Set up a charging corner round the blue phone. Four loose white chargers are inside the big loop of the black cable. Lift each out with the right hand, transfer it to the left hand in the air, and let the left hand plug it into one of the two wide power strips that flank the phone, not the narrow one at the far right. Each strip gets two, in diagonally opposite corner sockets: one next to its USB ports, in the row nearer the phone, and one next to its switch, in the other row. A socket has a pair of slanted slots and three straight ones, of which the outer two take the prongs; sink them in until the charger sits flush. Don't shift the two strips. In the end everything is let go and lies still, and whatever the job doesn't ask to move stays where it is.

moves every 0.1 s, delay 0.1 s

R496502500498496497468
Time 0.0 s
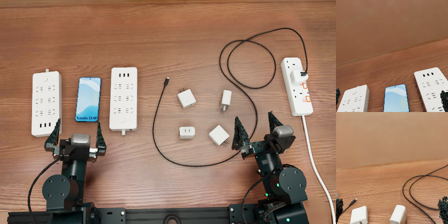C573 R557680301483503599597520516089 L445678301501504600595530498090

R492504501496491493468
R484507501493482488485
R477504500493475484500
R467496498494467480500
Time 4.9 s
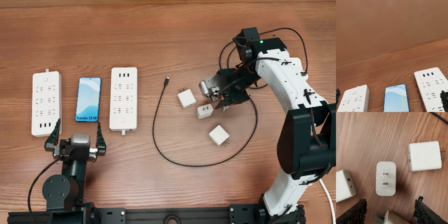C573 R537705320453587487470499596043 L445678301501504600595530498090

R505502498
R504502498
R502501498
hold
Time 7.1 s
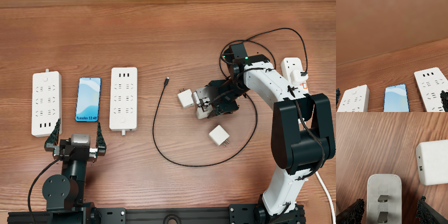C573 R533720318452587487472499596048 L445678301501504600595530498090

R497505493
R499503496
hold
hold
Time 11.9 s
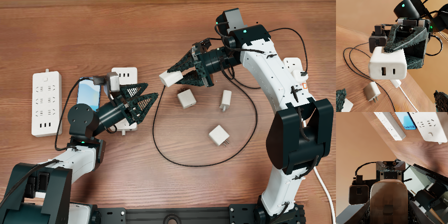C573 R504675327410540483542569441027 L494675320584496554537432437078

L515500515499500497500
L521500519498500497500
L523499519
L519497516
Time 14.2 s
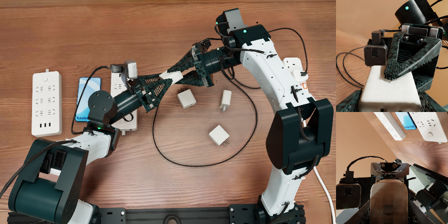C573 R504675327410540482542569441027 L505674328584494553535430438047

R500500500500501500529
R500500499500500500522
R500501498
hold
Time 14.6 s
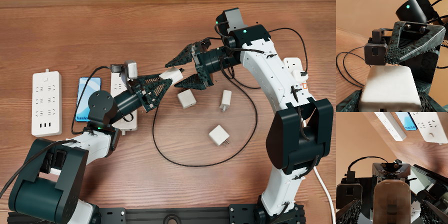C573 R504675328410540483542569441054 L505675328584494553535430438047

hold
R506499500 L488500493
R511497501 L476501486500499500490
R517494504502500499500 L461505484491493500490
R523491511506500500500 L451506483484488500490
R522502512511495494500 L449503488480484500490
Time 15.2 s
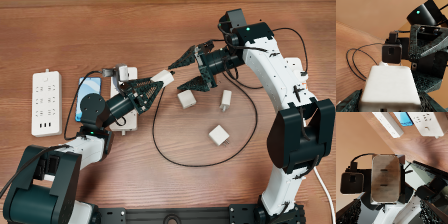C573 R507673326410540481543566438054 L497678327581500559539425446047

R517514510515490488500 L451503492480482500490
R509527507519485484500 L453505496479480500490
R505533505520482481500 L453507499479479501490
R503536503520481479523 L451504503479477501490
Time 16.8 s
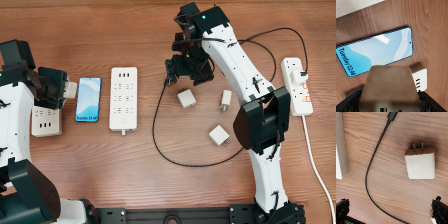C573 R512700331481597484595522522077 L424697328510596527514472595047

R510517514513481478500 L444513507476475506490
R510519512509485482500 L454513507483481505490
R509522510506489486500 L460514509488485505490
R507520507504493490500 L472512506493491503490
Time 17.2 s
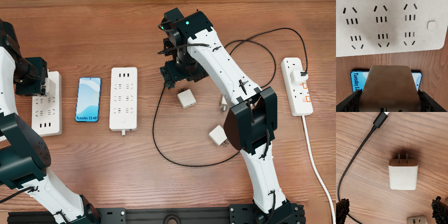C573 R513704333497600491593506536077 L411701330503600507496493600047

R506517506503495493500 L480510504497494502490
R505514500500496494500 L488506500498497501490
R504512498499497495500 L492503498499497501490
R503511498499497496500 L494502498
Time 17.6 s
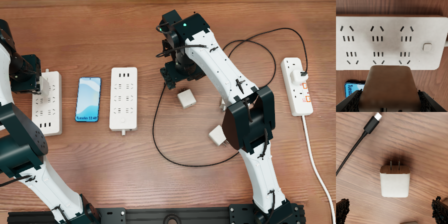C573 R514706335501600494592501539077 L406704332501600504492497600047

R503511498499497496500 L495502497
R503511498499497496500 L495502497
R503511499499497496500 L495502497
R502509499499498496500 L496502497
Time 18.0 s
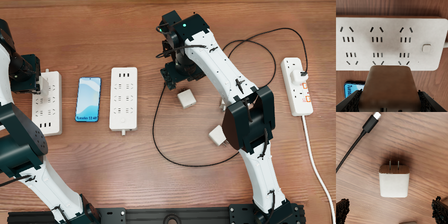C573 R515707335502600494592500540077 L405704332501600504491497600047

R501507499499499497500 L497502498
R501503500 L499502499
L500502499
hold
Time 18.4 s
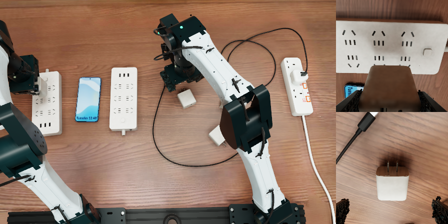C573 R515709334505600493591498541077 L404704332500600503490497599047

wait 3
R499498501
R499498501
R499499501
R499498501
hold
R502509498 L498501503501501501490
R504519495499502500500 L495500506
R507528490497502499500 L492502509503501502490
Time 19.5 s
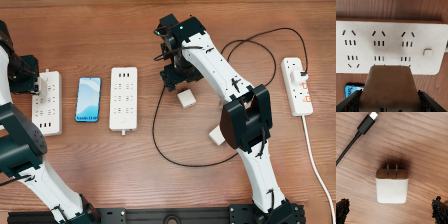C573 R515712335505600493591498541077 L404704332500600503490497599047

R507526490 L489502513504502502490
R505523493 L488503513504502502490
R505519493 L488505513503502502490
R504514494 L490507511502502501490
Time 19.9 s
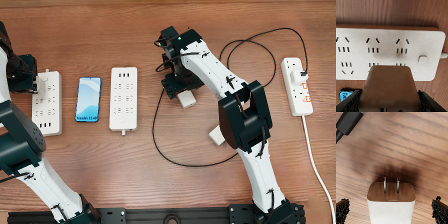C573 R516722333506599491591498541077 L402706334500600504489496599047

R504511494 L492507508
R504507495 L493506506501502501490
R504504495 L495504505
R503502495 L496502505
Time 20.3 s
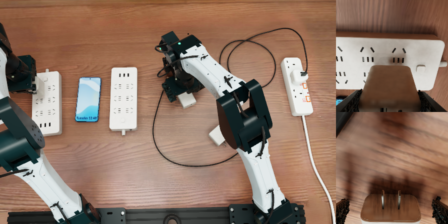C573 R516727332506599491591498541077 L400710335500600503489497599047

R503500496 L497500505
R503498496 L497499504
R503498496 L498499504
R503498496 L498499504
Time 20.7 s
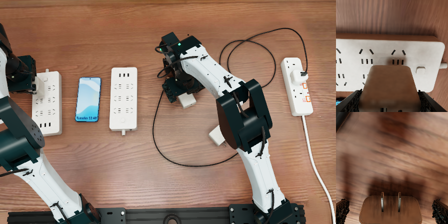C573 R516728332506599491591498541077 L399710335500600503489497599047

R503498497 L498499504
R502498497 L498499503
R501498498 L499499502
R500498499 L499499502
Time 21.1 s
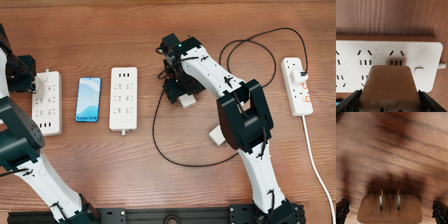C573 R517728331507599491591497541077 L399710335499600504490496599047

R500498500 L499499502
R500498501
R499498501
R499498500
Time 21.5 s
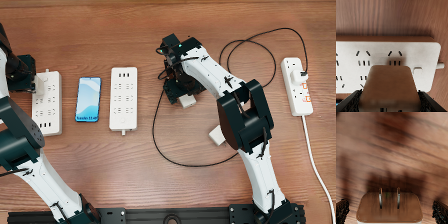C573 R517728331507599491592497540077 L399710336499600505491495599047

R499498501
R499498501
R499498501
R499498501
R499498501501500500460 L500505501499499499490
R499498501501500500460 L500510501
R500498501501500500460 L500512500498499499490
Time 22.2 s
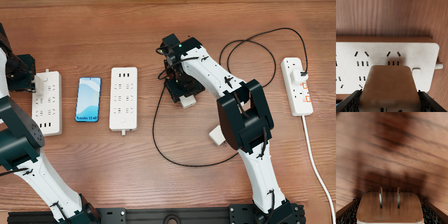C573 R517728331507599491592497540051 L399710336499600505491495599047

R500498501501500500460 L501510499
R500498501501500500460 L501509499
R500498501501500500460 L500508501
R500488501 L499508502499500499490
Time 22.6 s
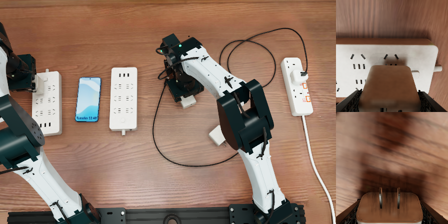C573 R517728331507599491592497540047 L398712337499600504491495599047

R500478501 L499505503500500500490
R499464503 L498500504502499500490
R497453507503500502490 L498498505
R494452511505500503490 L498501504
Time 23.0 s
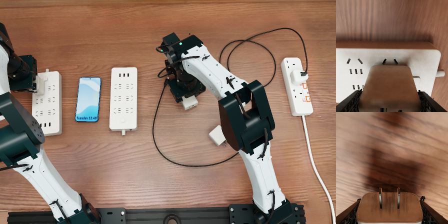C573 R518723329509599488592497540047 L398714338499600504491496600047

R494456511505500503490 L498503502500499500490
R495469508504500502490 L500505499
R496479506503500502490 L501507497498499499490
R497486505 L501505497
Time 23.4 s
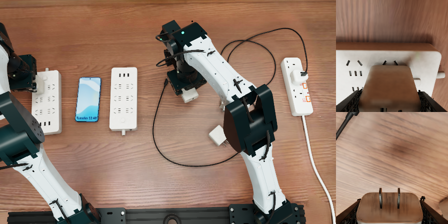C573 R517711330507599490592497540047 L397714338499600504491496599047

R497489505 L501505497
R497490505 L501503497
R497491505 L501502498
R497491505 L501502498
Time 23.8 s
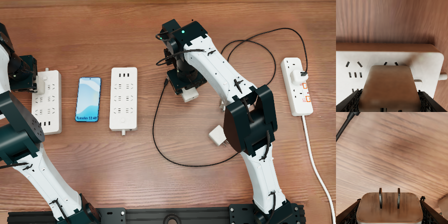C573 R517711330507599490592497540047 L397715338499600503491497599047

R497491505 L501501498
R497494504 L501501498
R499497502 L501501498
L501501498
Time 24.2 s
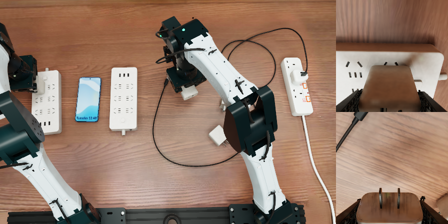C573 R517709332506600492592498540047 L397715338499600503490497599047

L500501498
L500501498
L500501499
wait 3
R498497499500504503490 L500501500500500499527
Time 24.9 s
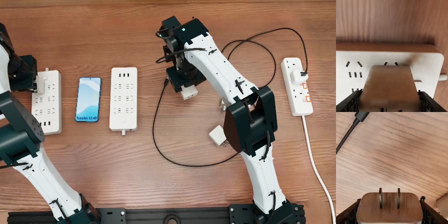C573 R516709332506600492592498540047 L397715338499600503490497599047

R495493498500508506490 L500500500500500499527
R492488496499515510490 L500500500500500500523
R492485495499521513490 L501499501
R491485493498526516490 L501485503504501501500
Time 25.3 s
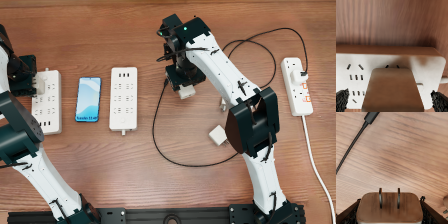C573 R514705332499600493594504533047 L397716338499600503489497599073

R491487491496529518490 L501472504507501503500
R490487489494530519490 L513456502512503500500
R489487488493531519490 L526441498518505497500
R488487488493531520490 L546435491523508490500
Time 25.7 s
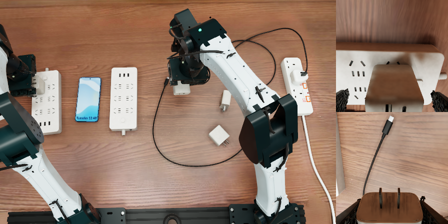C573 R510698331478598499597522507047 L398712337500600506489494599073

R488487488493531520490 L562440487524511484500
R489487487492532520490 L574451482523514478500
R490488487491532520490 L581460482522517475500
R491489487490532520490 L586463481522518474500
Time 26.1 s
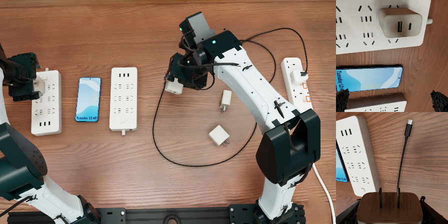C573 R506691331458590510588543480047 L412696332514595527492473596073

R491491487489531520490 L588462481523518473500
R491492487489531520490 L588460480524518473500
R491493487489531520490 L588459478524518472500
R490494487489530519490 L587459476523518472500
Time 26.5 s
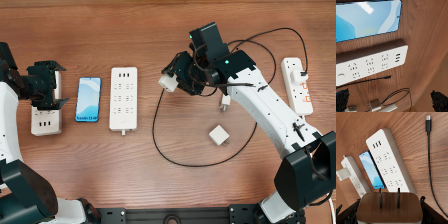C573 R503683331443578526565562456047 L436687327540581543498454589073

R489495486488530519490 L587460473521518471500
R491498488489528517490 L585462472519517471507
R495501491489527515490 L584464471517516471507
R498505494490524512490 L573471472511514474500
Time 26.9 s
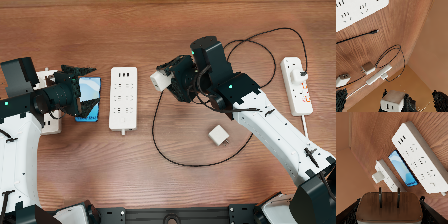C573 R498676328435565539536572441047 L461676323564556553499432573078

R499508496491521509490 L562478472505512477500
R501511497493517506490 L547489480499509483500
R502512498494513503490 L539497486497506487500
R503514499496509501490 L529501491496504492500
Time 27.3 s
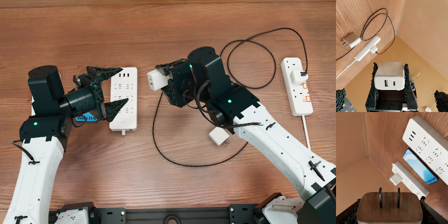C573 R496673327435560548516572432047 L479669320578536552493424564079

R503514499497506499490 L522504492495503495500
R503515498498503498490 L513504493496502497500
R502515498498502498490 L508505493498502498500
R502515497498502498490 L506506493
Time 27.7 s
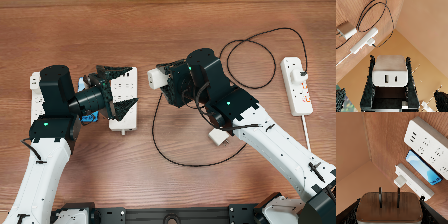C573 R497673327437559550512571431047 L484668320580533550490425566079

R501512498 L506506492
R501507499 L506506492
R500503501 L506505492
R500502500 L506502493
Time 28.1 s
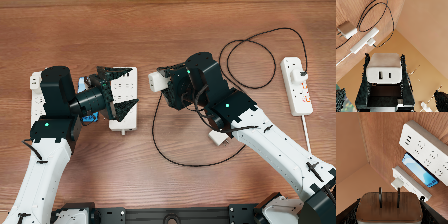C573 R497676327439561550512570429047 L484669320580533549489426567079

R500502500 L504499495
R500502500 L503498497
L502497497
L501496498
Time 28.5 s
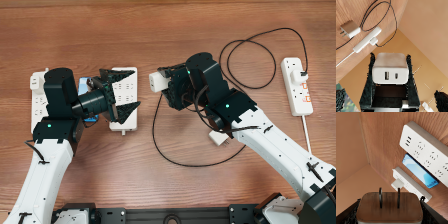C573 R497676327439561550512570429047 L485671319581534548490427567079

L501497498
L500497499
hold
hold
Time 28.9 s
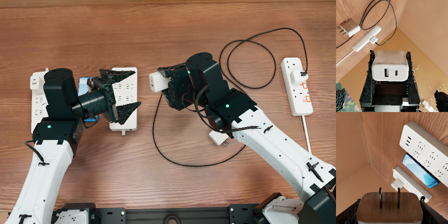C573 R497676327439561550512570429047 L485670318581533548490426567079

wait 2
L511504506500502499500
L521508511500504498500
L527514514498503498500
L526521516494500499500
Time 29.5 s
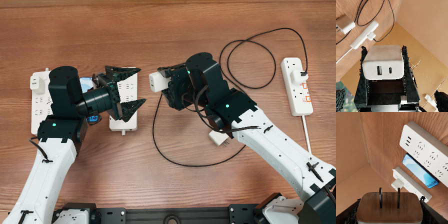C573 R497676327439561550512570429047 L490668320584529546492423563079

L520519515494498500500
L514519514494496501500
L506514511495496501500
L501510509496496501500
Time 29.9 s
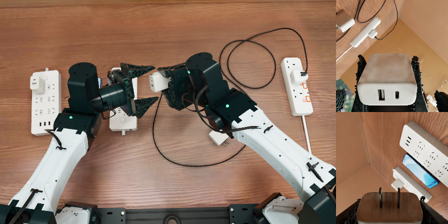C573 R497676327439561550512570429047 L498672322585529543493425565079

L499509508497497501500
L499508507498497501500
L499508507498497502500
L499508506498498502500
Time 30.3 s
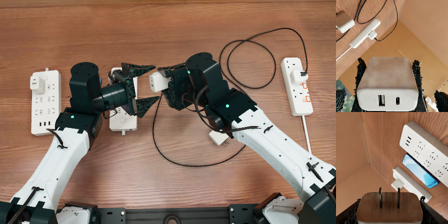C573 R497676327439561550512570429047 L498672323585529544491426566079

L500507505
L500503503
hold
L500498501
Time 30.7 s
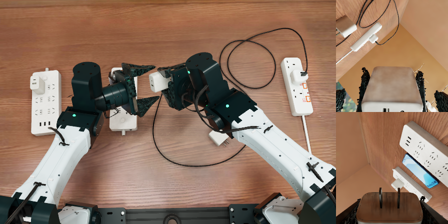C573 R497676327439561550512570429047 L498675324584532545491427568079

L500497501
L501497501
L501496501
L500496501
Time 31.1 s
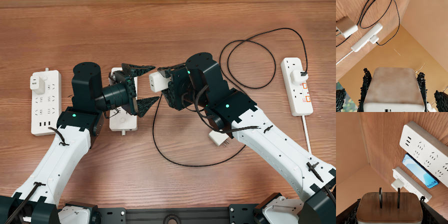C573 R497676327439561550512570429047 L498675324584532545491427568079

L500497501
L500498501
hold
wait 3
L500500500501500500460
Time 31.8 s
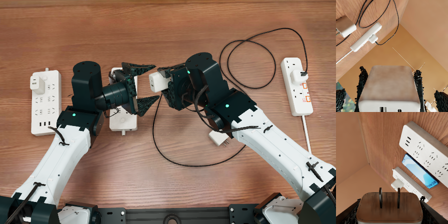C573 R497676327439561550512570429047 L498674324584532545491427568079

L500500500501500500460
L500500500500500500460
L500500500500500500460
L500499500500500500460
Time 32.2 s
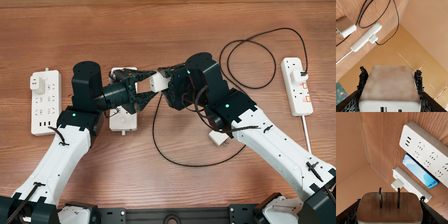C573 R497676327439561550512570429047 L498674324584532545492427568048

L500499500500500500460
R500500500500500500529
R500500500500500500529
R500500500500500500523
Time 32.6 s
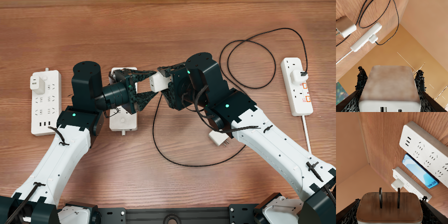C573 R497676327439561550512570429063 L498674324584532545492427568048

hold
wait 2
R509492493 L489496495
R518485485 L478493489
R531486475504489493500 L467493486499498503490
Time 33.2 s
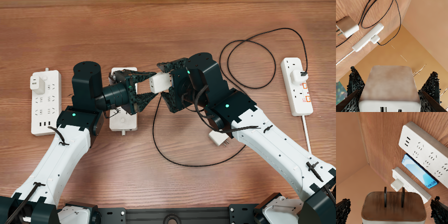C573 R498676326439562550512569428075 L497676323583534544492429570048

R541487469508479488500 L461491486499497506490
R542501469513468481500 L458495489497497511490
R536513469515460478500 L455497493497496514490
R532520470517455475500 L447503495496495519490
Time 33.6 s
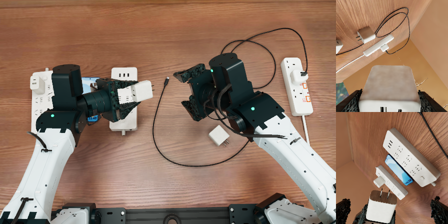C573 R511675318441570540534566433075 L484678318578547542493441580048

R531521472518452475500 L439510496494493524490
R531520474520449475500 L431519497490492528490
R532520478521448475500 L425528498486491531490
R533521481521447474500 L421533496482490533490
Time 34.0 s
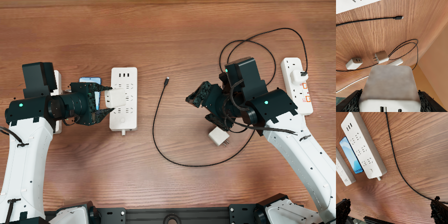C573 R523685307448583521574556463075 L465682314562569538497454589048

R535524482521447473500 L419534494480489534490
R539527483521447471500 L417535491478489535490
R542531480519448469500 L415535489476488535490
R543533478516452469500 L419534488477488532490
